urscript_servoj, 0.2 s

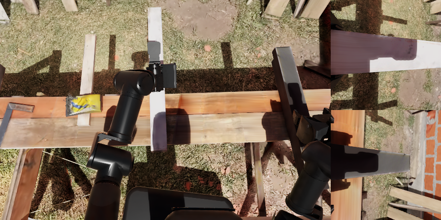R joints -5 -19 -26 -122 30 76 63, 470 -478 108, 79 3 -61, 5 -100 2, 105. L joints -56 1 -25 -48 58 62 44, 676 89 22, 55 1 -83, 2 -100 0, 63. Camera 159 60 1014, 33 -1 -94, -2 -100 0
servoj([-0.0923, -0.3282, -0.4598, -2.1311, 0.5279, 1.3262, 1.1073]) # right
rq_move(0) # right
servoj([-0.9841, 0.0121, -0.4290, -0.8342, 1.0042, 1.0888, 0.7606]) # left
rq_move(102) # left

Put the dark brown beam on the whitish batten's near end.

servoj([-0.9954, 0.0338, -0.4958, -0.8286, 1.0718, 1.0627, 0.7752]) # left
rq_move(201) # left
